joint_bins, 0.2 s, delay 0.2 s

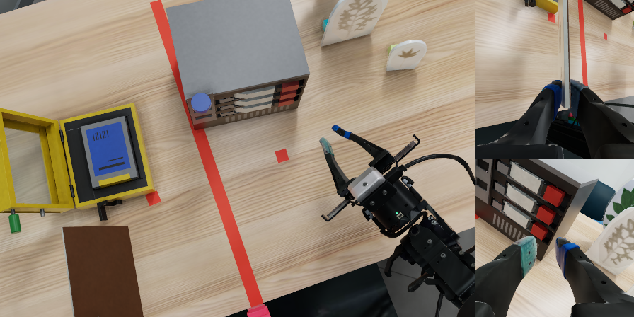R joints -13 26 -18 59 2 -5 50, 272 -191 112, 94 33 -6, 32 -87 38, 16. L joints 48 -13 -32 109 -65 -35 51, 141 185 140, 60 -51 -61, -7 -79 60, 4. Camera 137 -2 817, 21 -8 -98, -35 -94 0

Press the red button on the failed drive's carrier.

129 121 129 131 137 132 114 23 135 107 144 99 156 123 58 0
